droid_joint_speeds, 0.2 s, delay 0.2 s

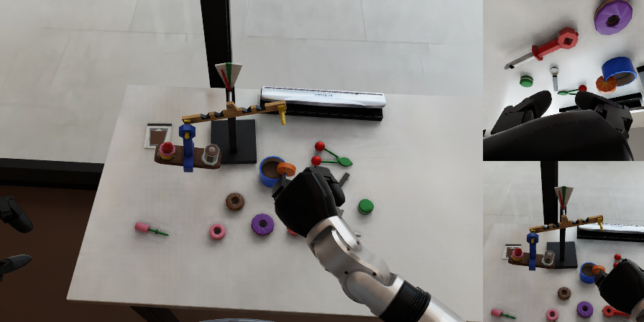R joints -16 -43 41 -24 -98 10 22, 296 -116 82, 51 -36 -78, 57 82 1, 30, tips -13 60 125, -14 98 123, -48 37 56. L joints 44 66 35 -16 -4 5 -9, 203 320 125, 15 -55 -82, 99 14 8, 33, tips 23 65 122, 27 106 128, 51 42 48. Camera 0 -6 709, 50 1 -86, 1 -100 -1

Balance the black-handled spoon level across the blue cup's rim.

[-0.21, -0.03, -0.10, 0.72, 0.24, -0.17, -0.60, 0.73, 0.000, 0.000, 0.000, 0.000, 0.000, 0.000, 0.000, 0.000, 0.000, 0.00, 0.00, 0.00, 0.00, 0.00, 0.00, 0.00, 0.69, 0.000, 0.000, 0.000, 0.000, 0.000, 0.000, 0.000, 0.000, 0.000]
